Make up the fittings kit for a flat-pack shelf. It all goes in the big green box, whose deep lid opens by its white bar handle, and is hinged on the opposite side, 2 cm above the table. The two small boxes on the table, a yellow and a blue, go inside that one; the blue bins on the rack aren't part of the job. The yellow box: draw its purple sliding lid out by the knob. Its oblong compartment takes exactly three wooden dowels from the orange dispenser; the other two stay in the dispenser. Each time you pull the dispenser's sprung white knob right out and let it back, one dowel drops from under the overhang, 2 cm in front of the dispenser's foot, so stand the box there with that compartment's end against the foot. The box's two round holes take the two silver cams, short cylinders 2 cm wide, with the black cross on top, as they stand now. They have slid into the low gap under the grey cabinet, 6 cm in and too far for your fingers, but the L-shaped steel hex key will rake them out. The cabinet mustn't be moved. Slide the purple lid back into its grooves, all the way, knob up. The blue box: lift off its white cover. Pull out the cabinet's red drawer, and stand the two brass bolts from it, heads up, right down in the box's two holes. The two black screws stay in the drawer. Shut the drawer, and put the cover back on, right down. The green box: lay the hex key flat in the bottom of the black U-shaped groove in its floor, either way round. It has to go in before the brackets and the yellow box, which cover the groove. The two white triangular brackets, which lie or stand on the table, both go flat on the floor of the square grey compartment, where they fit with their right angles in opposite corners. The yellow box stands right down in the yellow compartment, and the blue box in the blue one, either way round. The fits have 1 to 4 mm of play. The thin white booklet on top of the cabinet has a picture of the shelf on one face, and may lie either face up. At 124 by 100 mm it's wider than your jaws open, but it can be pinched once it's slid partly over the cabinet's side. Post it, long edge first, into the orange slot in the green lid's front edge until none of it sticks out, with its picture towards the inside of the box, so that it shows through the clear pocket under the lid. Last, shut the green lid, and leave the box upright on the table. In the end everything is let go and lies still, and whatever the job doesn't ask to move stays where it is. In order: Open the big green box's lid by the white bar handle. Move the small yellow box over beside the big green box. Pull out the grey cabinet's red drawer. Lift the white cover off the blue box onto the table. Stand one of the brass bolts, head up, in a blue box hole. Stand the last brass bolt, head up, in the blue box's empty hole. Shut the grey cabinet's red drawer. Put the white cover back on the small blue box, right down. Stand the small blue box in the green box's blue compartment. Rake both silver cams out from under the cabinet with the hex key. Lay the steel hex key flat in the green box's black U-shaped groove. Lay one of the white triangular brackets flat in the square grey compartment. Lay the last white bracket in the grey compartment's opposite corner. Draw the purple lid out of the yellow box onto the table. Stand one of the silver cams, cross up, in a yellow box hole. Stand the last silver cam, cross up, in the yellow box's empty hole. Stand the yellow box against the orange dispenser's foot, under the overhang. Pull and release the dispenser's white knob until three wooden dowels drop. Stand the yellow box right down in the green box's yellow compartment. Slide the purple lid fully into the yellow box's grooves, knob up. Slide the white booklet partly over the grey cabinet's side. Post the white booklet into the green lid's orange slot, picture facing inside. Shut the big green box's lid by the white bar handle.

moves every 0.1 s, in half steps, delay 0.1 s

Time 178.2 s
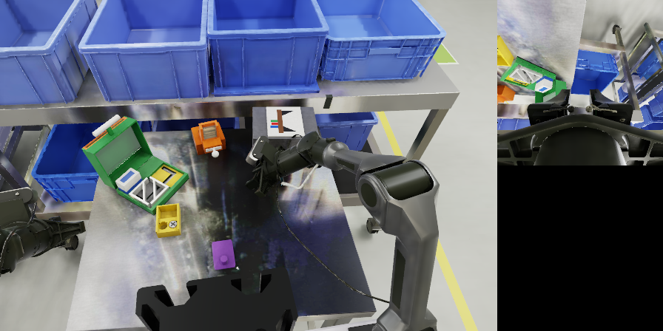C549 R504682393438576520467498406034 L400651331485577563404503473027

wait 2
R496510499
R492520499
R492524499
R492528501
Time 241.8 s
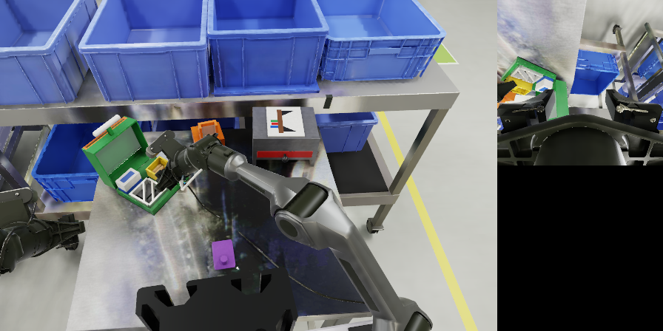C549 R448676395444575535450503414056 L400651331486577563404504473074

R494472499508498503490
R494472499506500503490
R494474499506500503490
R494474499506498503490
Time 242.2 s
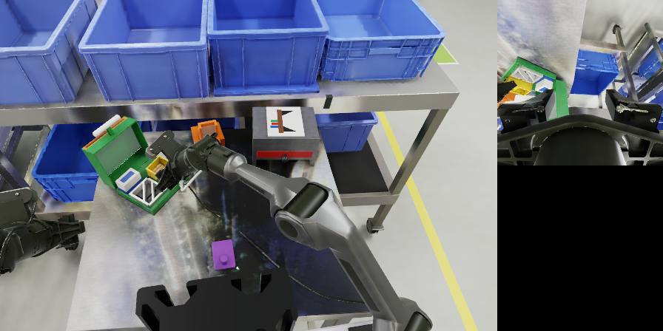C549 R448676395445575536450505414056 L400651331486577563404504473074

R494474499505498505490
R494474499505498505490
R494474499506498503490
R494476499505498505490
R494476499503498505490
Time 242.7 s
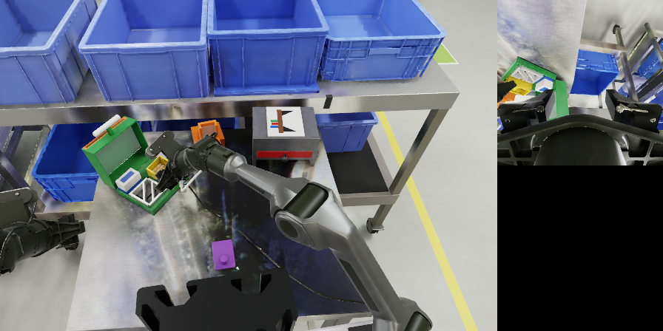C549 R449676395445575537450506413056 L400651331486577563404504473074

R494478499
R492480499
R490480499501502506490
R490480499501502506490
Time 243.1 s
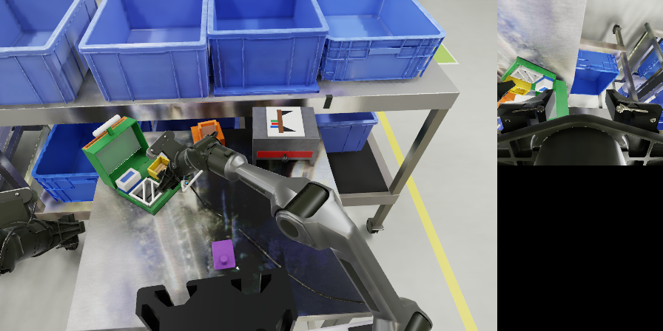C549 R449676395445575537451507413056 L400651331486577563404504473074

R490482499501502506490
R490482499
R492484499
R492484499
R492484499
R494486499
R494486501
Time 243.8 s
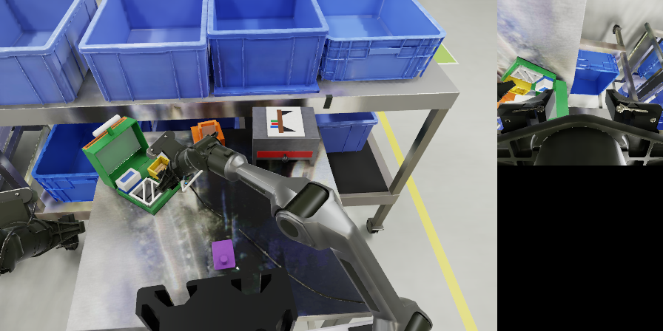C549 R449676395445575537450506413056 L400651331486577563404504473074

R496486501
R496488501
R496488501
R496492501
R496494501
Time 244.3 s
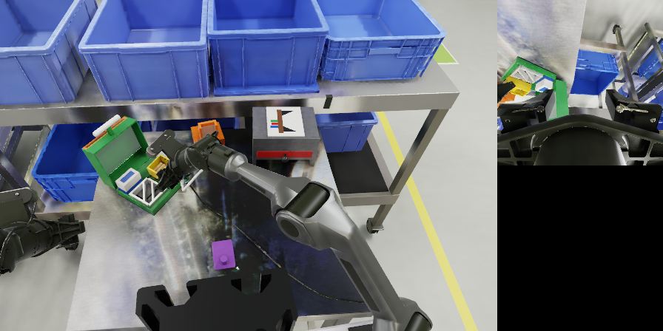C549 R449675395445575537450506414056 L400651331486577563404504473074

R498496502
hold
hold
hold
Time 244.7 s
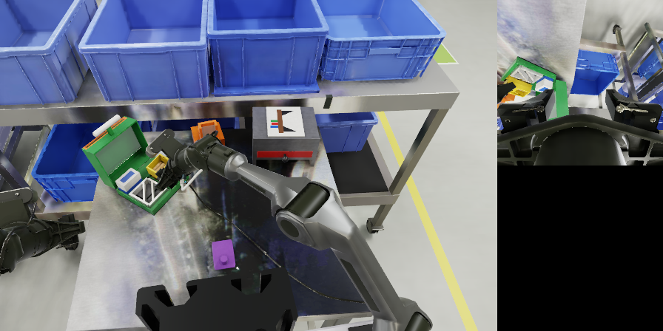C549 R449674395445574537450506414056 L400651331486577563404504473074

R500506500
R500514500
R500520500
R503528496
R506526489
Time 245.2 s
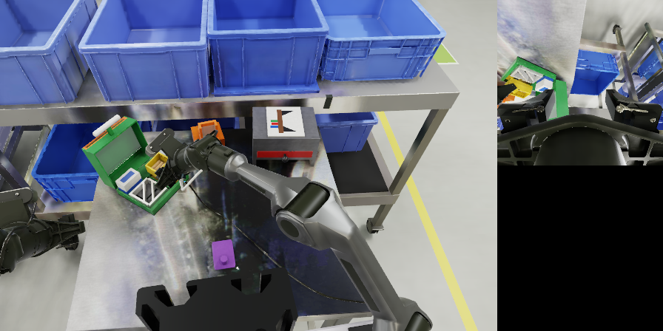C549 R448674396443573539450507414056 L400651331486577563404504473074

R507524483
R507518483
R506516487494500497490
R505520491490500497490
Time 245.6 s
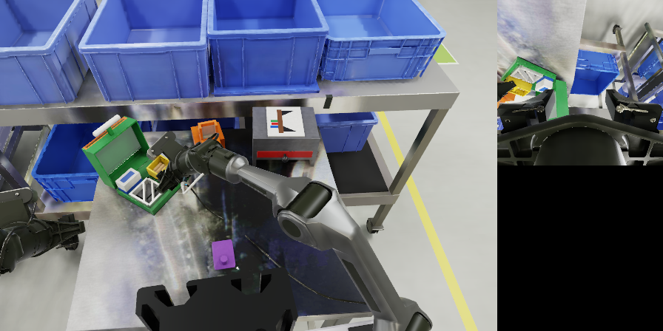C549 R449675395443573539450507414056 L400651331486577563404504473074

R505522497486500496490
R506524501482500495490
R506524501484500496490
R510526501489500494490
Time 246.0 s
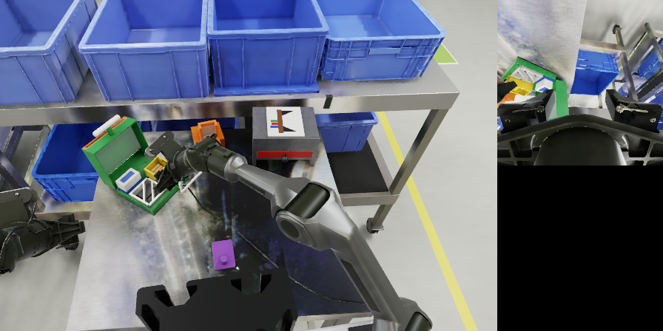C549 R447675394443574536450503413056 L400651331486577563404504473074

R512526502493500495490
R512524502495500495490
R510522501495500495490
R510522501495500495490
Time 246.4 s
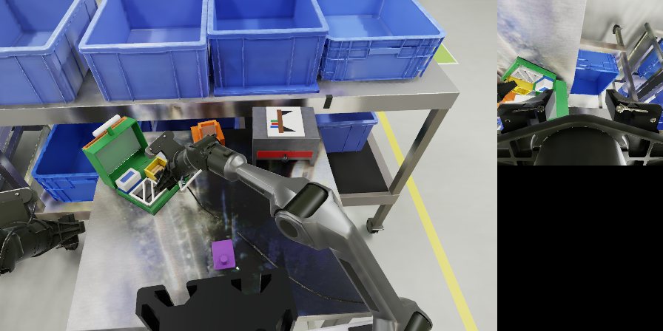C549 R448676394443575534450502413056 L400651331486577563404504473074

R510520499495500495490
R508518499497500495490
R508516499
R508516499
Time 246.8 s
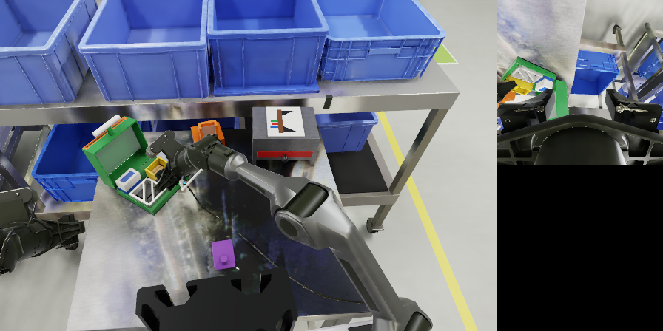C549 R448676394443575534450501413056 L400651331486577563404504473074

R506514499
R506514499
R506514499
R504512499
R504512499
R504510499
R504510499
R504510499
R504510499
R504508499
R504508499
R504508499
R504508499
R504508499
R504508499
R502508498
R502506498
R502506498
R502506498
R502506498
R502506498
R502506500
R502504500
R502504500
R502504500
R502504500
R502504500
R500504500
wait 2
R500496502504500499490
R497488506510500499490
R497484506512500500490
R495480507514500502490
R491474505512500504490
R489470504510500503490
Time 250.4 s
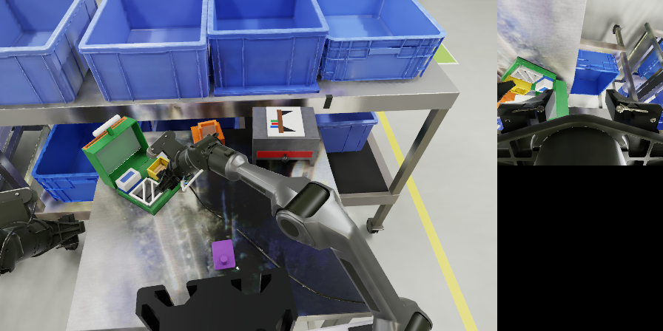C549 R449676394445575535450504413056 L400651331486577563404504473074

R489472504507500505490
R489472504507500505490
R489472504507500505490
R489472504507500505490
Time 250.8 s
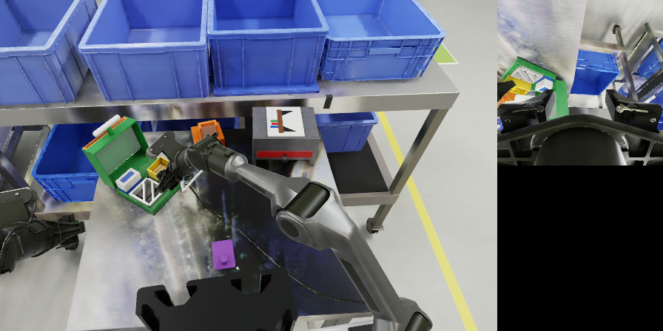C549 R449676394445575536450505413056 L400651331486577563404504473074

R489472504507500505490
R489472504507500505490
R489474504505500505490
R489476504505500507490
R489476504503500507490
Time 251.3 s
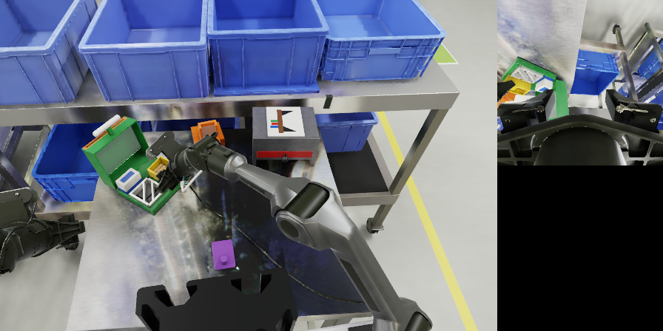C549 R449675395446576537450507413056 L400651331486577563404504473074

R490478502503500509490
R490480502503500509490
R490480502503500507490
R491480503503500507490
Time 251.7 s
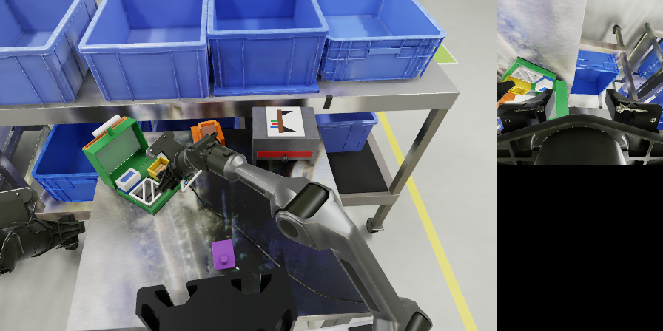C549 R450675395446576537451507413056 L400651331486577563404504473074

R491482503503500507490
R491484503503500507490
R493484503503500507490
R496486501
R498490500
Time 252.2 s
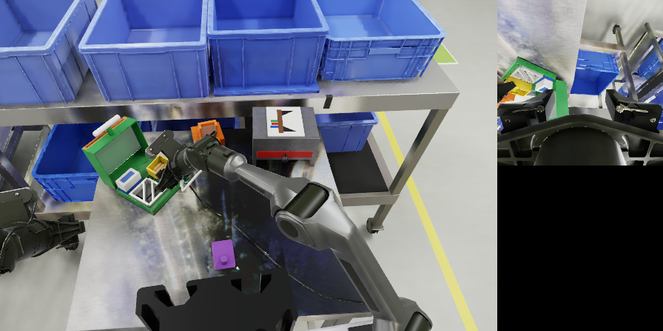C549 R449675395445575537451507413056 L400651331486577563404504473074

R500494498
R500494498
R500494498
R500494500
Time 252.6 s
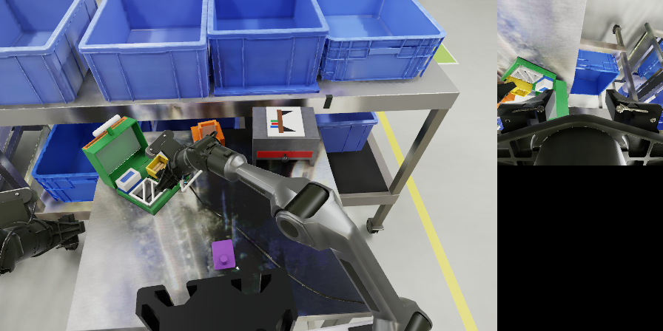C549 R448675395444574538451507413056 L400651331486577563404504473074

R500496500
hold
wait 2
R502504500
R502510502
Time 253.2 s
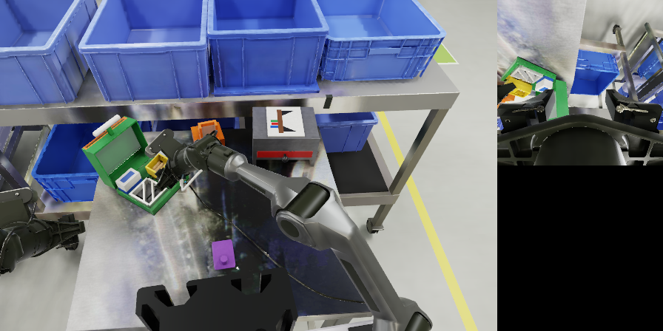C549 R448674395444574538451507413056 L400651331486577563404504473074

R504514503
R503516505
R504516503
R502514502
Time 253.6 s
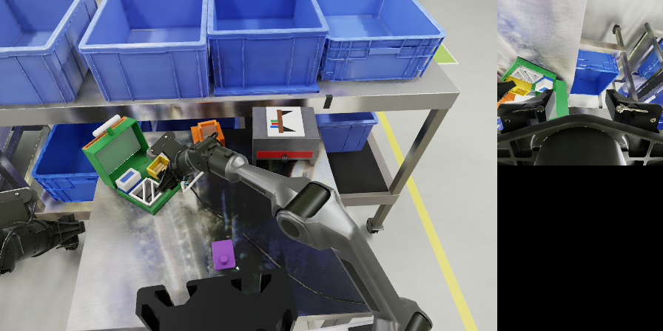C549 R449676395444574538451507413056 L400651331486577563404504473074

R500512500
R500506500
R500504502
R500504500
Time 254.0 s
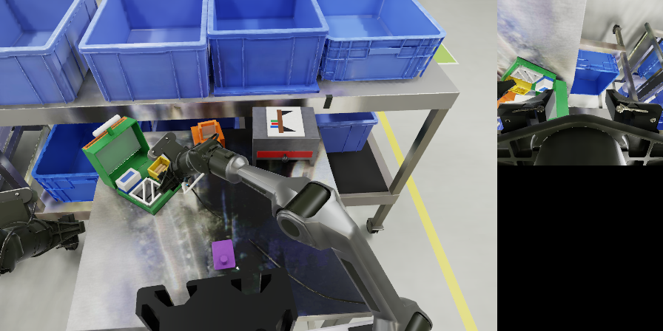C549 R449677395444574538451507413056 L400651331486577563404504473074

R500504500
R500504500
R500504500
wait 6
R501504494
R500504488
R500504488
R501500490494500499490
R503502492490502499490
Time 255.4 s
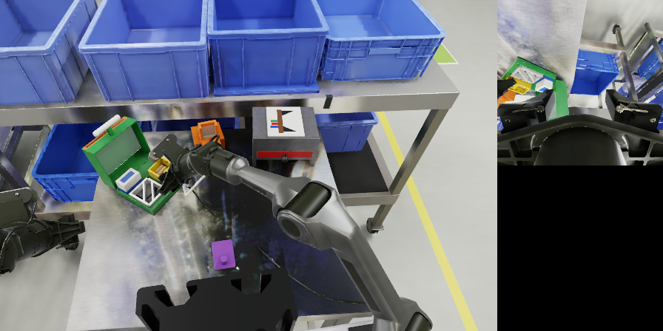C549 R449678395444573538451507413056 L400651331486577563404504473074

R501504494486500498490
R501506496482500497490
R501506494486500496490
R501506494490500497490
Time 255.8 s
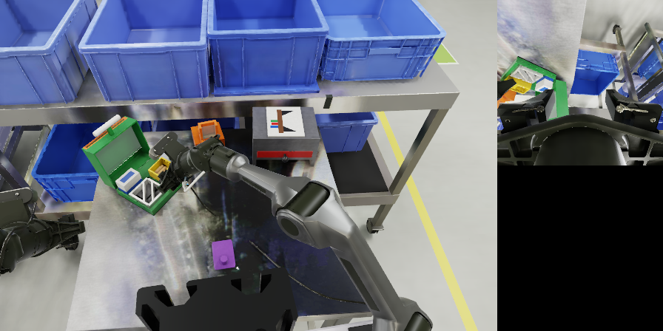C549 R449678395444575535450502414056 L400651331486577563404504473074

R501504492494500497490
R501504492
R501504492
R501504492
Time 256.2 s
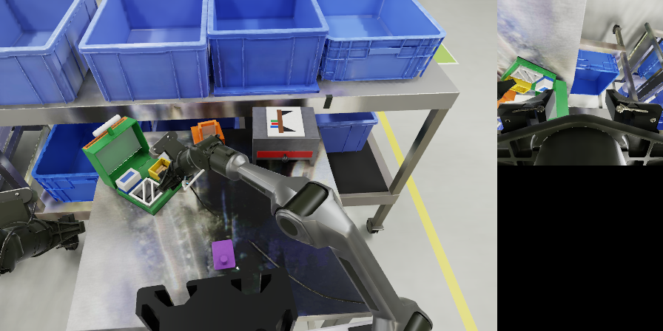C549 R449678395444575534450502414056 L400651331486577563404504473074

R501504494
R501504494
R501504494
R501504496
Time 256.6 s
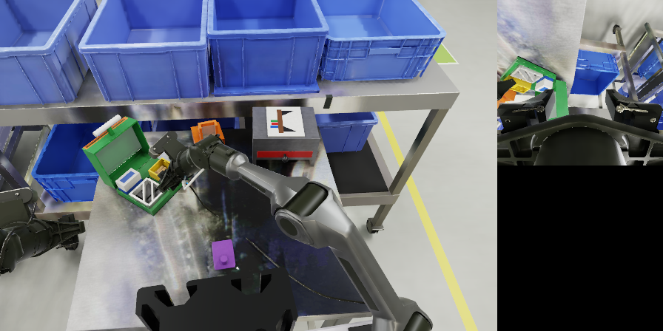C549 R449678395444576533450501414056 L400651331486577563404504473074

R501504496
R501502496
R501502496
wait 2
R500502498500498498514 L511502506498508502494
R500502498500498498509 L524504514496516501494
R504486501500500498507 L549510527491530503491
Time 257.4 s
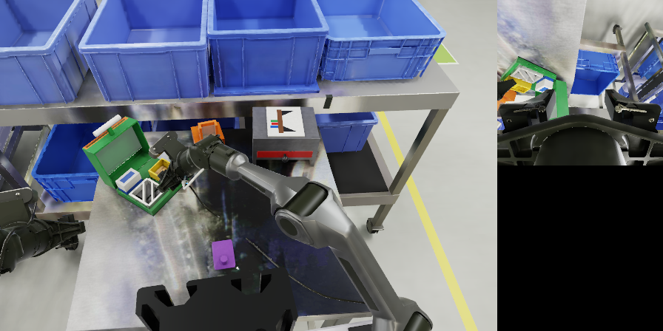C549 R450678394445577532450500414061 L401651331486577563403503475070

R503464505 L569514537487542504494
R524448518504506503500 L599522543483558506491
R543438527504510503500 L621528546479570507494
R585428541504518503500 L640532539479578507491
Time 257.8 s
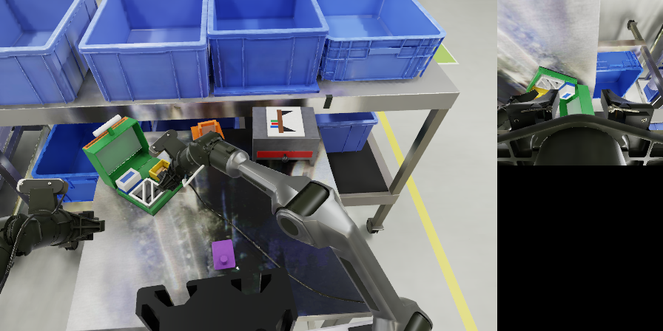C549 R451675394446578531449499414064 L411654338499581559400499500059

R622430552504526501500 L649536530479580507493
R658434552502532498500 L656538513481582507490
R675434546502536498500 L660538501481584507494
R683438531502538500500 L664540484483584508491
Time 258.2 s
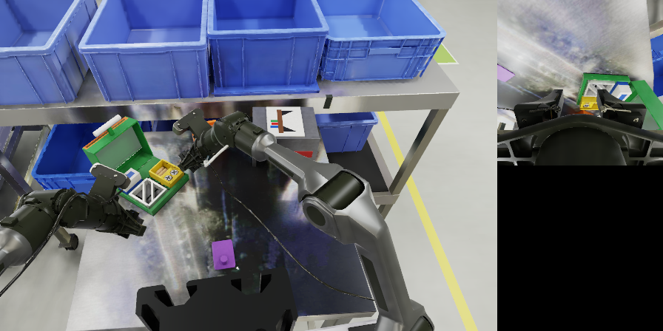C549 R471662399451578537438498422064 L434660346519588544410497544047

R687444520502538500500 L666542472483584506494
R688458502502538498500 L658542455485580506491
R690468490502538498500 L650540443485578504493
R688484471501538496500 L632536441487568504500
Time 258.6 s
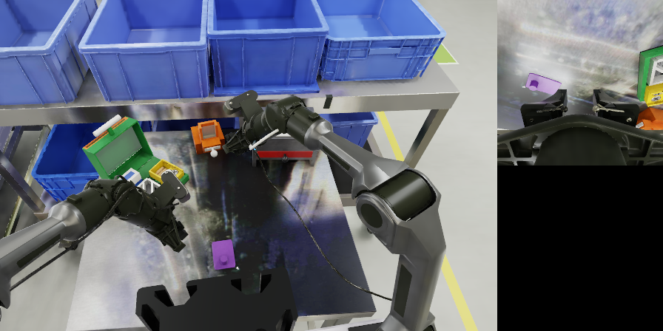C549 R502650399459579546423497437064 L459668347531592525440498580036

R686494459501540496500 L616534442490562502500
R680512442499540496500 L592530449491550503500
R676524431499542496500 L576526453492540501500
R661540421497540495500 L555514460494530501500
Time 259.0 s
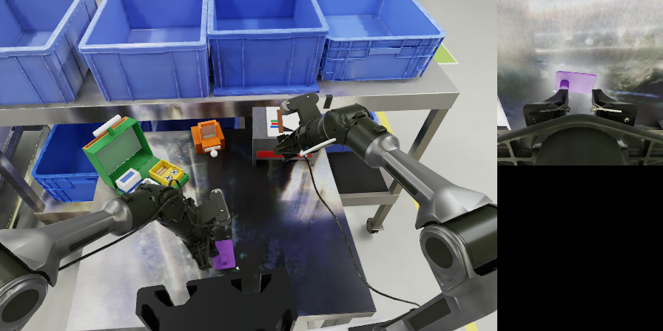C549 R533645388471579554410497456064 L478676342533594510470500595034

R650550415497540495500 L539502465494520499500
R623552417496536497500 L522490473496512497500
R604548422498532498500 L511484477497506495500
R580542437500526498500 L507482481497504495500
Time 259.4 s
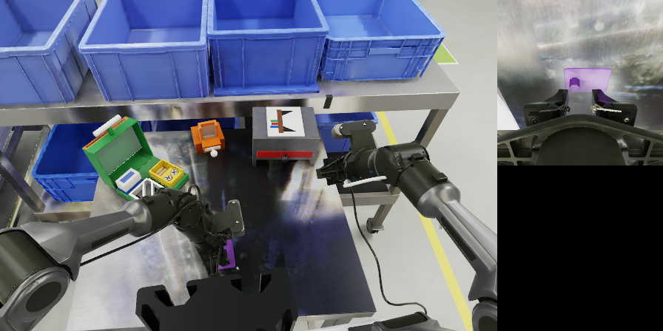C549 R556647370483578560403496477064 L483680341533594505480501598034

R564538449503522496500 L505482481
R545536468501516496500 L505482481
R535536485499512496500 L505480482
R522534503495506495500 L503482482
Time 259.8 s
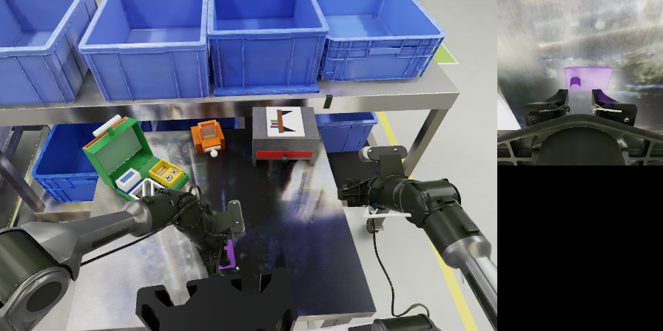C549 R565647358489574566401496488064 L484680340533594505481502598034

R514534514493502495500 L500486484
R509532520493500495500 L500494488
R507534519491500495500 L497500491
R505534519491500495500 L497502495
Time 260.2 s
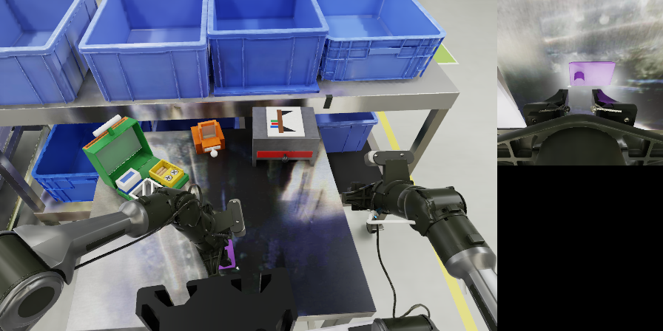C549 R567647357490574567401496490064 L484677339535594504481502598034

R505534521491500495500 L498502498
R503532519490500497500
R504526513492500497500
R503518507494500497500
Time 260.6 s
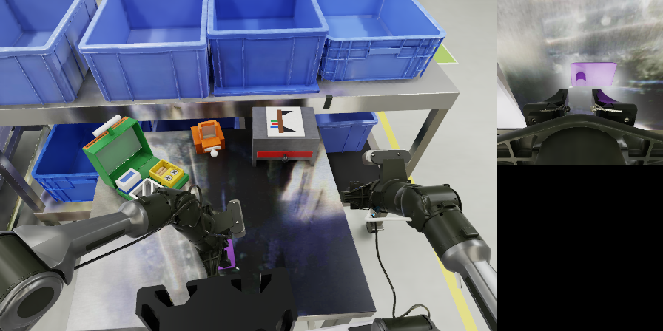C549 R567650359491575566401497490064 L484677338535594504482503598034

R502510502
R500504500
hold
hold
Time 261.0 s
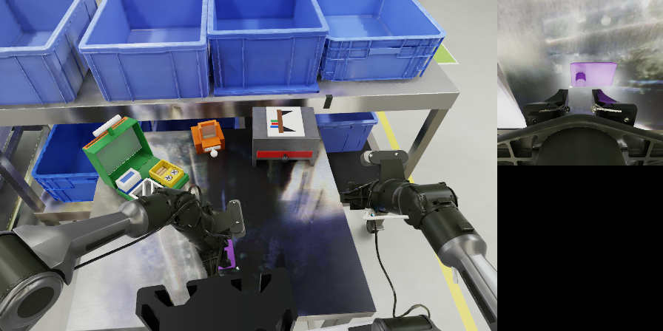C549 R568651359492576564400498490064 L484677338535594504482503598034

hold
L500518500
L500534500
L502542502
L503544507
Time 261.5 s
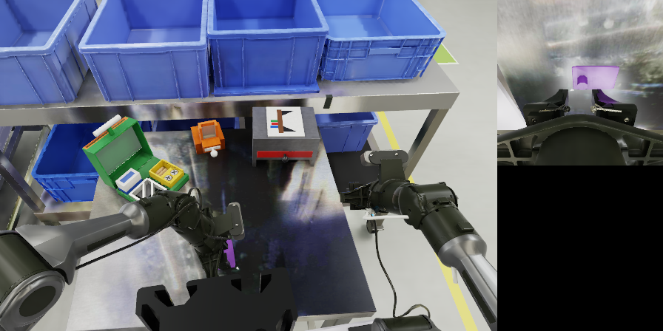C549 R568651359492576564400498491064 L484680338534594503482504598034

L505528509502498500490
L503516507502498500490
L503506507502498500495
L501504506
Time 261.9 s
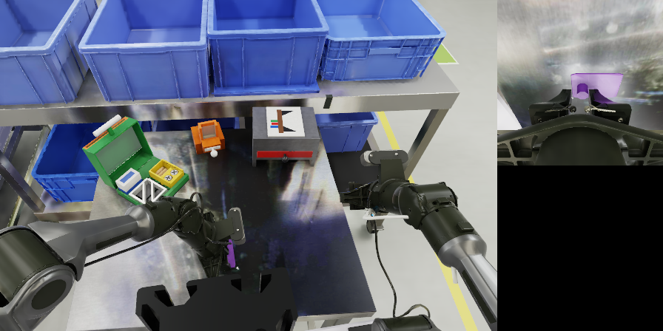C549 R568651359492576564400498490064 L484684338534594503482504598025

L501504506
L501504506
L501504504502498500475
L502502502500500500475
L500502500500500500485
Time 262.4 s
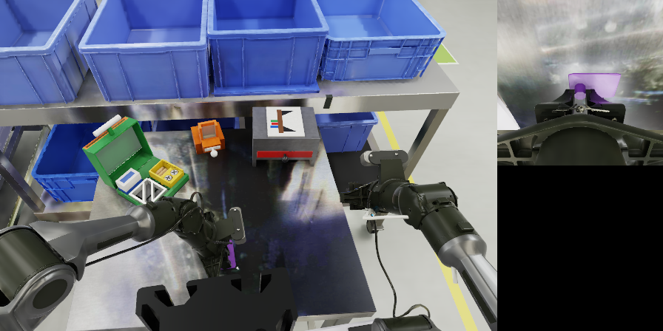C549 R568651359492576564400498490064 L484684338534594504482503598015

L498502500500500502485
L498502500500500502485
hold
hold
hold
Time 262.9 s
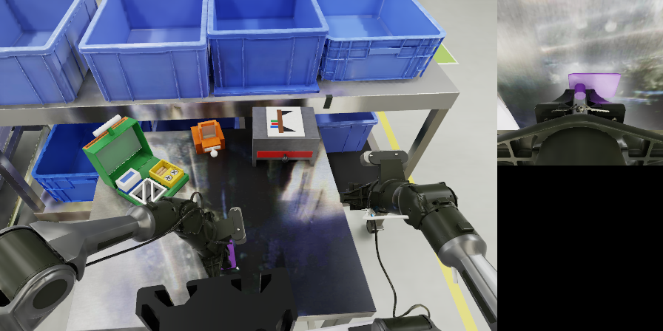C549 R568652359492576564400498490064 L485684338534594504481503598015

hold
L497486504
L499468508500498500490
L495460536500486498490
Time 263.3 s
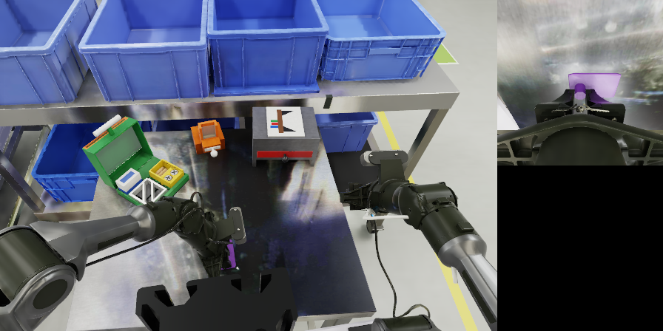C549 R568652359492576564400498490064 L484684338534594504481503598015

L491454563500474498490
L479452604503454496490
L466456632503440496490
L450456648505432497490
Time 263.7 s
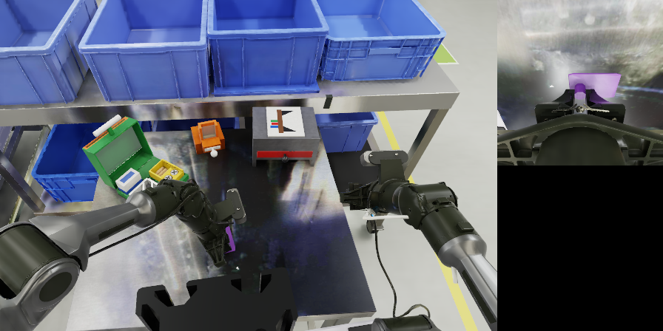C549 R568652359492576564400498490064 L483679348532594508466503594015

L439454655505428497490
L433456640505432495490
L433458626507436495490
L439464598507448497490
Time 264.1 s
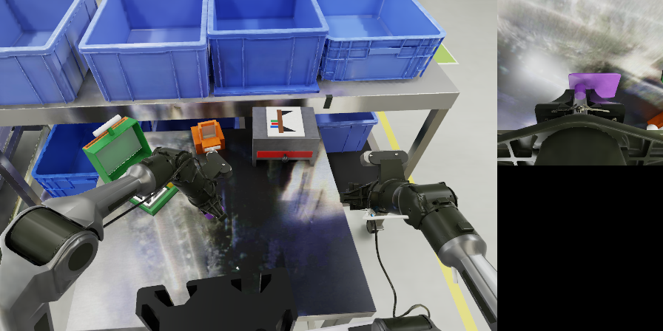C549 R568652359492576564400498490064 L473676369527594520433503574015

L444468581505456497490
L451474559505470497490
L456476548505478497490
L462476537506488499490
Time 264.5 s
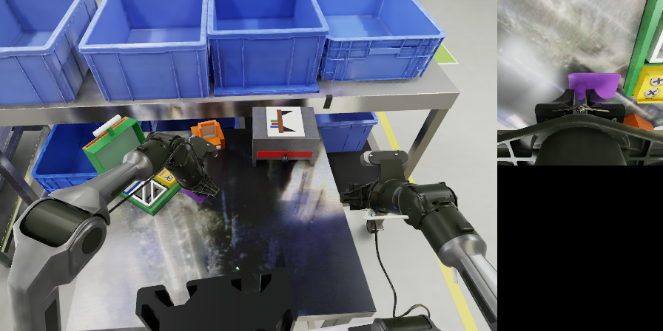C549 R568652359492576564400498490064 L466676379522595524418504557015

L467476532508492499490
L478472523508496499490
L487468518510500499490
L492464515510500499490
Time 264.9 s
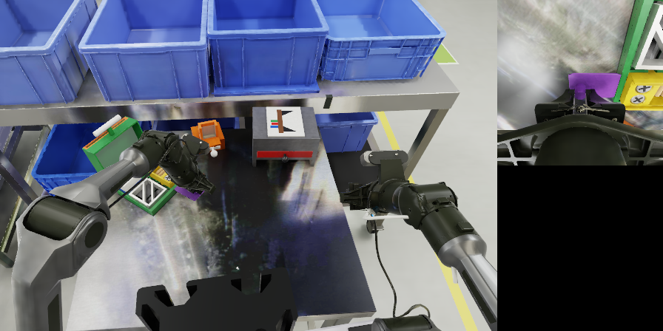C549 R568652359492576564400498490064 L461678381520595524415505552016

L494464513510500498490
L494464513510500498490
L494462515510500498490
L496466514510502499490
L496470512508502499490
L499482506
